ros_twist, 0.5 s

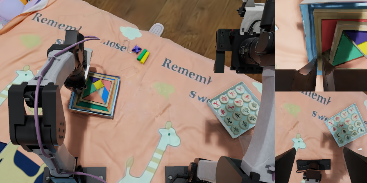R 276 -252 326, 46 -2 -89, -2 -100 1, 87. L 311 216 45, 8 8 -99, -16 -98 -9, 8. Camera 5 10 879, 34 -2 -94, -1 -100 2

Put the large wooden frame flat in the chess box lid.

right_twist: {linear: {x: 0.000, y: 0.000, z: 0.000}, angular: {x: 0.00, y: 0.00, z: 0.00}}
right_gripper: {position: 0.087}
left_twist: {linear: {x: 0.000, y: 0.001, z: -0.021}, angular: {x: 0.02, y: 0.03, z: 0.00}}
left_gripper: {position: 0.000}
